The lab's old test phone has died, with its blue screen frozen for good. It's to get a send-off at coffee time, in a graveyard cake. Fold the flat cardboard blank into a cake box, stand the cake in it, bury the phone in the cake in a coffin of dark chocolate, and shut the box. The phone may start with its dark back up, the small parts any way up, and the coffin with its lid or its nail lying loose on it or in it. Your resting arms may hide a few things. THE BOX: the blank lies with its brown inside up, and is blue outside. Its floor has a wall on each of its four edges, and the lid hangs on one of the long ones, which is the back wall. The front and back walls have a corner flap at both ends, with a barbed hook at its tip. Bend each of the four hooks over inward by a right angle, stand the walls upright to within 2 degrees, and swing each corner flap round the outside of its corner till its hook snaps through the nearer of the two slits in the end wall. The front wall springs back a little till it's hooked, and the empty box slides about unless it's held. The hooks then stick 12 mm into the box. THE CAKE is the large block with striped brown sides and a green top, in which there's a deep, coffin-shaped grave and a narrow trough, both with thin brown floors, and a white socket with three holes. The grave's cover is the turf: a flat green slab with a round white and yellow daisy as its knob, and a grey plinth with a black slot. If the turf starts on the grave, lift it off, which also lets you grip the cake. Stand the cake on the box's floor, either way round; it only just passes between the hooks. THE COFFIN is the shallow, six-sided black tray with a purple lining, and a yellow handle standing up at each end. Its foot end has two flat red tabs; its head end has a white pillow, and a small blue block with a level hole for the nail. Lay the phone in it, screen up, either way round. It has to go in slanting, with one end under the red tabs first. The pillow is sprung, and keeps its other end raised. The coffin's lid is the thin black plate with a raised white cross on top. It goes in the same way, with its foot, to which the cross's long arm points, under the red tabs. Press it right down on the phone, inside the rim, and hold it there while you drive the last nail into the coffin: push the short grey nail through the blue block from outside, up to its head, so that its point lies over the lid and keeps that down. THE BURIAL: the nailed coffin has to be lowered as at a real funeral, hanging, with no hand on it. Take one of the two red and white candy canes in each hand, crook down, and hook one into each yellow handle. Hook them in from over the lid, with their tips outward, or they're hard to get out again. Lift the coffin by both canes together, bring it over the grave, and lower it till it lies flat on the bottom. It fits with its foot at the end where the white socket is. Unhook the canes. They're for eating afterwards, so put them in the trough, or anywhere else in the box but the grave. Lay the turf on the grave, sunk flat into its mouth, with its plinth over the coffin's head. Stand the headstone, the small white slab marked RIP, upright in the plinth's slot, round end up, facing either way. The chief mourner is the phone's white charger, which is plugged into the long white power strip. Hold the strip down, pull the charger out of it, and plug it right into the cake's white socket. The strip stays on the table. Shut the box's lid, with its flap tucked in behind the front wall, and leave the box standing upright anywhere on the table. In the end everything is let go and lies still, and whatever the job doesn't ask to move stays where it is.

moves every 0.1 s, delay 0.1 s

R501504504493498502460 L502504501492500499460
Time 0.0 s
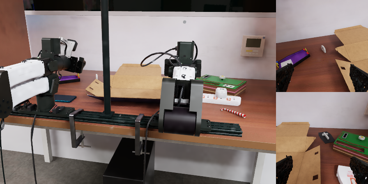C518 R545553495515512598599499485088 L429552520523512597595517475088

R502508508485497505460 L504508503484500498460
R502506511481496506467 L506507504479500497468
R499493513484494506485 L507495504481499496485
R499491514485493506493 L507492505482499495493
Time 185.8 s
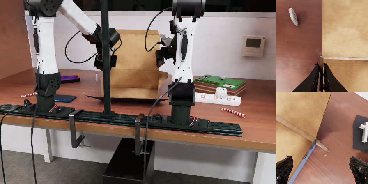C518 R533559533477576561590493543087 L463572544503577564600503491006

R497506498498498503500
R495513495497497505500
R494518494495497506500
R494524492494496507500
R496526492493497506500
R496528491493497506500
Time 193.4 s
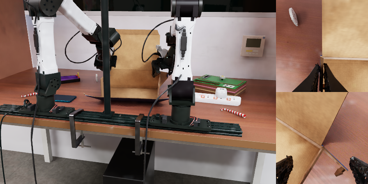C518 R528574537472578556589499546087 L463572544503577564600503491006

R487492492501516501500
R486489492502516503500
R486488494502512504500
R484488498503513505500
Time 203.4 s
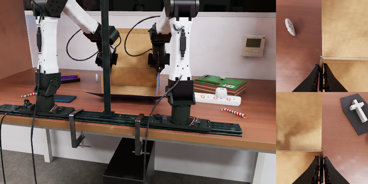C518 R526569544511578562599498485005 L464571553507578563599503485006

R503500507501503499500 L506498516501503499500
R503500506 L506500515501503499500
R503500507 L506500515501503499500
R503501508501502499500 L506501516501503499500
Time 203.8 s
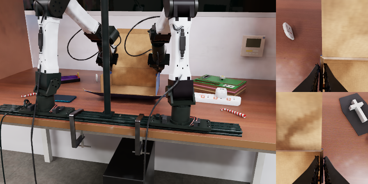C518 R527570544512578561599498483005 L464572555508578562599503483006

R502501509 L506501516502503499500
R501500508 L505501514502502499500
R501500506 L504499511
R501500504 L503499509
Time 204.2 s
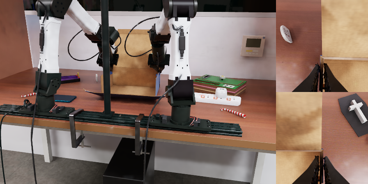C518 R527571546513578561598498482005 L465572558509577563598503482006

R500500504 L503499509
R500500504 L503499509
R500500504 L504499509
R501500504 L504499509
R501500504 L503499508
R500500503 L503499508
R501500503 L503499508
R501500503 L502499508
R501500503 L502499508
R500500503 L503499508
R501500503 L503499508
R501500503 L503499508
R501500502 L502499508
R501500502 L502499508
L502499506
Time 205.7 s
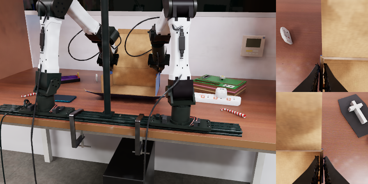C518 R527571546513578562598498481005 L465572558509577563598503481006

L503500505
L503499505
L502499504
L502499504
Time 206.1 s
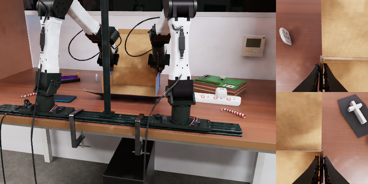C518 R527571547514578562598498481005 L465572559510577563598503481006

L502499504
L502499504
L502499504
L502499504
L501499503
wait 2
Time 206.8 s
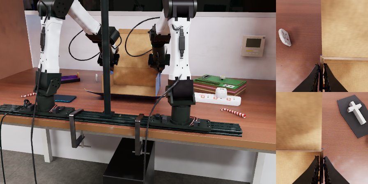C518 R528571547514577562598498481005 L466572559510577563598503481006

hold
L500491493500500499529
L498482486500500499529
L497471477501503499515
L497458471503505498500
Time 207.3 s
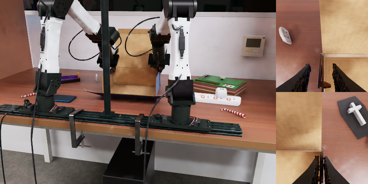C518 R528570547514577562598498481005 L464571557509579561598505479034

L500456466505512499500
L500467461504518501500
L499482458502522503500
L500490457501524505500
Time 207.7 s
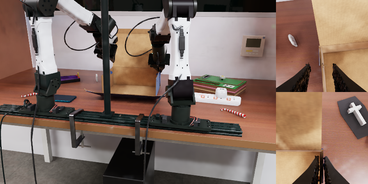C518 R528570547514577562598498481005 L465557549519574565593508464034

L501494456501525505500
L502496456501526505500
L501500456501526505500
L502502457501526504500
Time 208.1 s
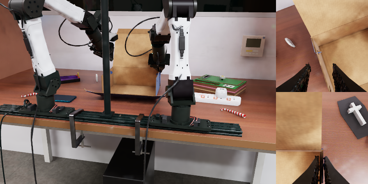C518 R528570547514577562598498481005 L465553538530573561581515443034

L502505456501527504500
L503507456501527504500
L503510455501527504500
L503512455501527504500
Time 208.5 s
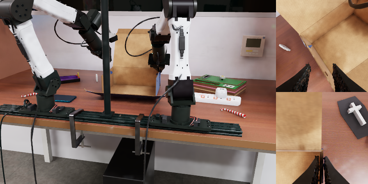C518 R528570547514577562598498481005 L465553528542573555562522424034

L502515455501527504500
L502516455501527504500
L502519455501527504500
L502521455501527504500
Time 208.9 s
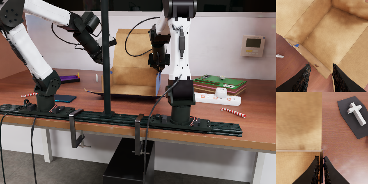C518 R528570547514577562598498481005 L465556518550573546541527413034

L502524455501527504500
L502526455501527504500
L501529456500525504500
L500530460500523504500
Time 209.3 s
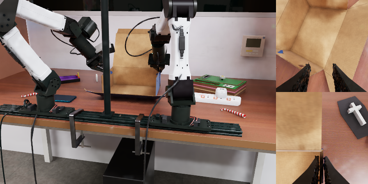C518 R528570547514577562598498481005 L466561507557574535515533407034

L499527465499519503500
L499524471499515502500
L500520475498512501500
L500518478498509500500
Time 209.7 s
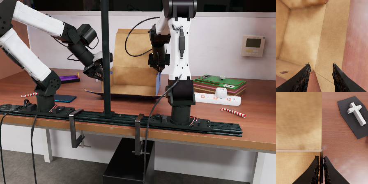C518 R528570547514577562598498481005 L466569499559577526495535406034

L500516481498507499500
L499515483497506499500
L499514484497505499500
L499513484497505499500
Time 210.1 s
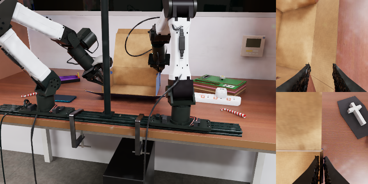C518 R528570547514577562598498481005 L466572496560577522487536408034

L498514483497505500500
L498513484497504500500
L499510486497503499500
L499508488496501499500
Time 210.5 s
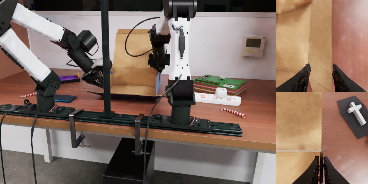C518 R528570547514577562598498481005 L466574494560578520482537409034

L498507489496500498500
L498506490496500498500
L498507490496500499500
L498506490496499499500
L498506491496499499500
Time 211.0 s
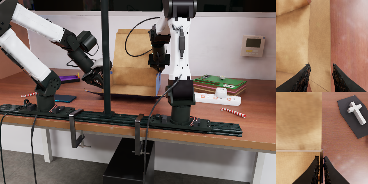C518 R528571547514577562598498481005 L467574494560578519480537409034

L498506491496499499500
L498506491496499499500
L498506491496499499500
L497506491496499499500
L498506491496499499500
L498505492496499499500
L498505493496499499500
L498505493496498499500
L498505493496498499500
L498505493496498499500
L498505493496499499500
L498505493496499499500
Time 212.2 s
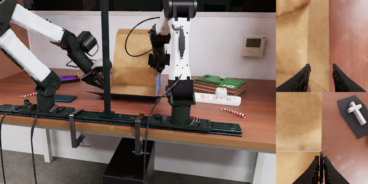C518 R528571547514577562598498481005 L467575493560577519480537409034

L499504494496499499500
L499503495497499499500
L499503495497498499500
L499503496497498499500
L499503496497498499500
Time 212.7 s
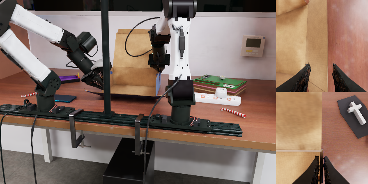C518 R528571547514577562598498481005 L466575492561577518480536409034

L498503496497499499500
L499503496497499499500
L499503496497499499500
L498503497497498500500
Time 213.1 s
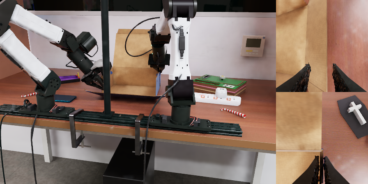C518 R528571547514577562598498481005 L467575492561577518480536409034

L498503497498498500500
L498503497
L498503497497498500500
L498503497497498500500
L504510498497498500500
L511517498497498500500
L512523498497498501500
L507526497495496503500
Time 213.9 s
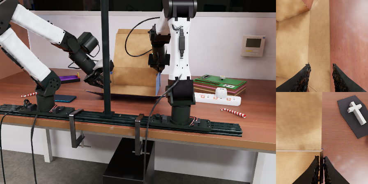C518 R528571547514577562598498481005 L471576493564575518480539410034

L504523498496495503500
L502514499497495502500
L500513498496496502500
L500512499497496502500
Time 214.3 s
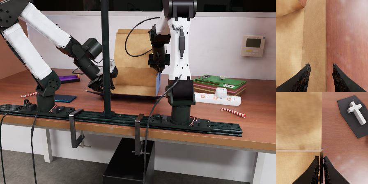C518 R528571547514577562598498481005 L474581493562576517480537409034

L501513499497497502500
L501513498497497502500
L501513499497497502500
L500513498497497502500
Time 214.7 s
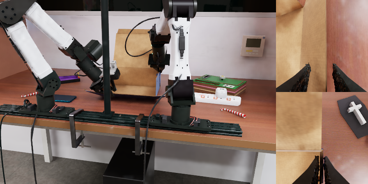C518 R528571547514577562598498481005 L476583493562576517480537409034

L498511498497496502500
L496509498498496502500
L496506498498497501500
L496506498498497501500
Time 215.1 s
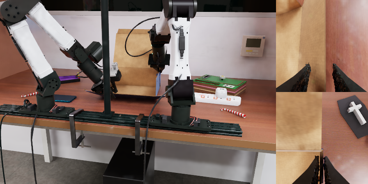C518 R528571547514577562598498481005 L476585493562577517480536409034

L496506498498497501500
L496505498498497501500
L496505498498497501500
L496505499498497501500
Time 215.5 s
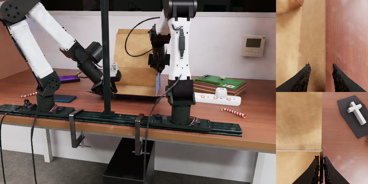C518 R528571547514577562598498481005 L476585493562577517481536409034

L496505499498498501500
L496505498498498501500
L496505498498498501500
L496505499498498501500
L496505499498498501500
L496505499498498501500
L497501504498498501500
L497498510498498501500
L499490515495498501500
L503481519494499501500
L509472523493501499500
L511470523492502498500
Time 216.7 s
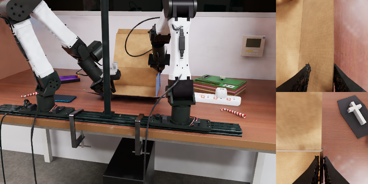C518 R528571547514577562598498481005 L474585496557581513482528406034

L512470528492501497500
L512471533492500497500
L511475534492500498500
L509480530493501498500
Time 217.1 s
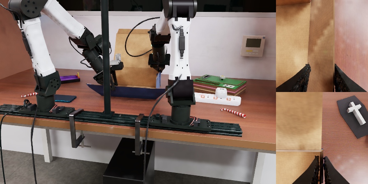C518 R528571547514577562598497481005 L477578503556583499481512402034

L508485525495501498500
L506488518498501498500
L505490515498500498500
L504491514498500499500
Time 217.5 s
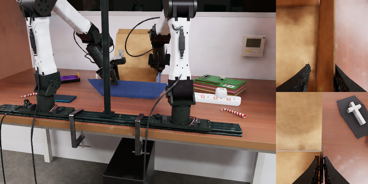C518 R528571547514577562598497481005 L478576508555583494481506402034

L504491516497500499500
L504491516
L504491516498500498500
L504491515498500498500
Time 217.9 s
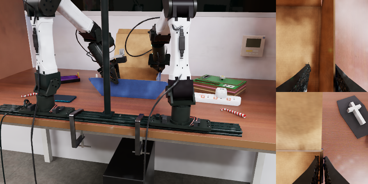C518 R528571547514577562598497481005 L479575511555583491480502402034

L504492514
L503492511
L502493508
L502493507
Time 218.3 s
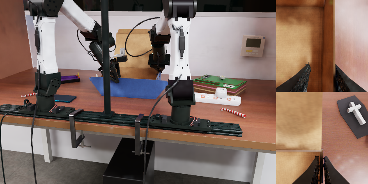C518 R528571547514577562598497481005 L479575513555583489480500402034

L502493507
L502493507
L502493507
L502494505
L501496502
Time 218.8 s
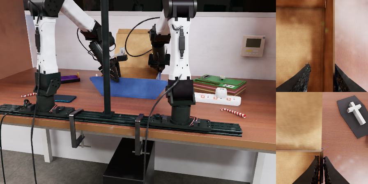C518 R528571547514577562598497481005 L479574514555583490481501402034

L501498501
hold
hold
L500500498499500500466
L500501497499500500466
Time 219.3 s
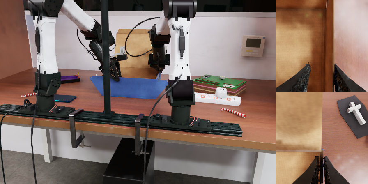C518 R528571547514577562598497481005 L479573514556582489480500402023

L500502497499500500489
L500503498
L500504496
L499505494
L499505494
L499505494
L499505494
L499505494
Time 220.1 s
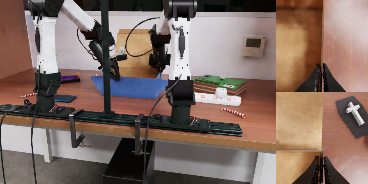C518 R528570547515577562598497480005 L479573513556582488479500402003

L498505496
L498505497498498501498
L498505497498498501498
L498505496498498501498
L498505496498498501498
L498505496497498501498
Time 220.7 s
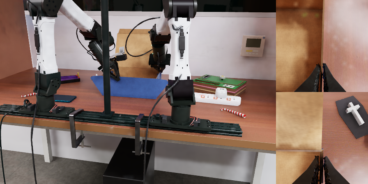C518 R528570547515577562598497480005 L479573513556582489480501402003

L498505497497499502498
L499505497497499501498
L499504497498499501498
L499505496497499501498
R497491493500501500526 L499505496497499501498
R496482485500501500526 L499504497497499501498
R498469481499505503514 L499505496497499502498
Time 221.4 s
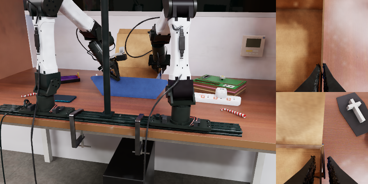C518 R527572544514579559598495482023 L479573513556582489480501402003

R504458480499510506500 L499505496498499502498
R509459486497515510500 L499505496498499502498
R509458495498519513500 L498505497497499502498
R510464497497522515500 L497505496497499502498
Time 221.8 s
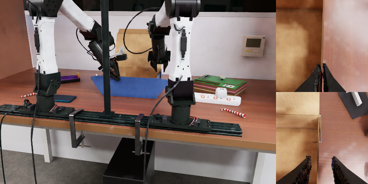C518 R526565532513589544598496479030 L479573513557582490480501402003

R512469496496524516500 L497505496497499502498
R514475496495525516500 L498505496498499502498
R513480496494525515500 L498505496498499502498
R512486496492525515500 L498505496497499502498
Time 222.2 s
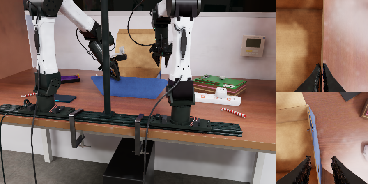C518 R529559526509595531593503464030 L479573513557582490481501402003

R512491495491525514500 L497505496497499502498
R512496495490525514500 L497505496497499502498
R512497494489524514500 L497505496497500502498
R512499495489524514500 L498505495497500502498
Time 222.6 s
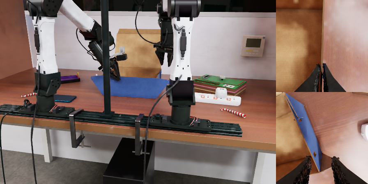C518 R532557519501599514584506446030 L479573513557582490481501402003

R511500495489524513500 L498505495498500502498
R511502494489524513500 L498505495497500502498
R511503493488523512500 L497505496497499502498
R511506494488523512500 L497505496498499502498
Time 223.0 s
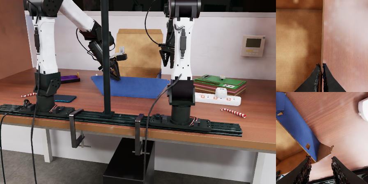C518 R534558512487599495570506429030 L479573513557582490481501402003

R511507496490521510500 L498505495498500502498
R509507499492518508500 L497505495497500502498
R508507500494515506500 L497505496497499502498
R508509500494513505500 L497505496498500502498
